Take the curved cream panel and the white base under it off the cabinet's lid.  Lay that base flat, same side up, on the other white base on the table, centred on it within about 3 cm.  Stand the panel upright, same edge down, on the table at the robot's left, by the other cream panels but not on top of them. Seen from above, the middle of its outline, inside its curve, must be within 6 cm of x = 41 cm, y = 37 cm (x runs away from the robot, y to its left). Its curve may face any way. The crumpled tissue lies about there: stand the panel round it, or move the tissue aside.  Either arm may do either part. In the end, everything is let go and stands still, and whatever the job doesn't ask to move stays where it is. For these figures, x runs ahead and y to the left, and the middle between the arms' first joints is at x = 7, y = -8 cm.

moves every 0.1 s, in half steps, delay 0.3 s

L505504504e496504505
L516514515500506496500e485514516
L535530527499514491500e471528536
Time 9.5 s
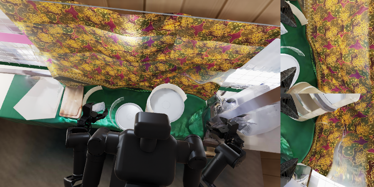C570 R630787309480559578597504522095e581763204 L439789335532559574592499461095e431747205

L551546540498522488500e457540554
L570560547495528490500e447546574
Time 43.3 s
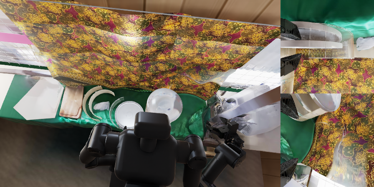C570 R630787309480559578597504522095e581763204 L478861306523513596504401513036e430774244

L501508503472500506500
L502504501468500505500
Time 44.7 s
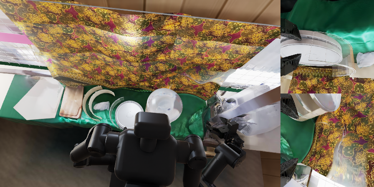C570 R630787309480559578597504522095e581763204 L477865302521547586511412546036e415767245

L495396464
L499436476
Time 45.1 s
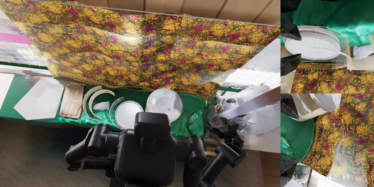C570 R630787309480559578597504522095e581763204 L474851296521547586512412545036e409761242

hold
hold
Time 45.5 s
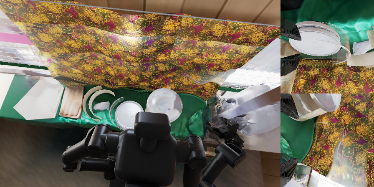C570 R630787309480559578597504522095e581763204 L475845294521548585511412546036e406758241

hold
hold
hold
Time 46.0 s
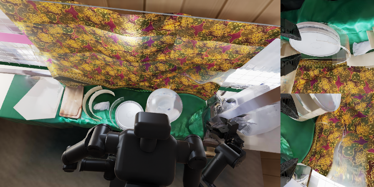C570 R630787309480559578597504522095e581763204 L475845293521548585511412547036e406758241

hold
hold
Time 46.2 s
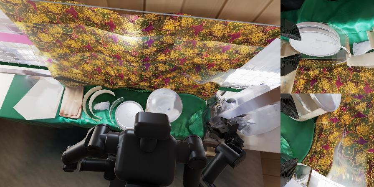C570 R630787309480559578597504522095e581763204 L475845293521548585511412547036e406758241

hold
hold
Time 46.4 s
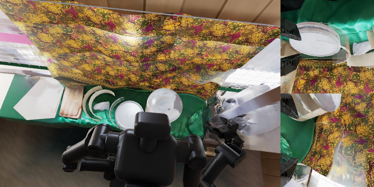C570 R630787309480559578597504522095e581763204 L475845293521548585511412547036e406758241

hold
hold
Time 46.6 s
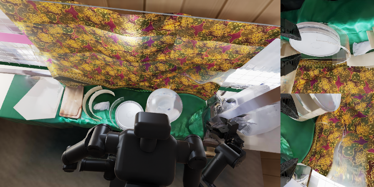C570 R630787309480559578597504522095e581763204 L475845293521548585511412547036e406758241

hold
hold
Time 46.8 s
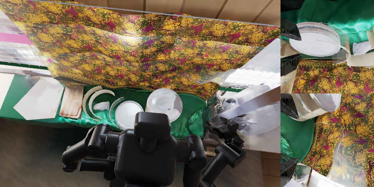C570 R630787309480559578597504522095e581763204 L475845293521548585511412547036e406758241

done
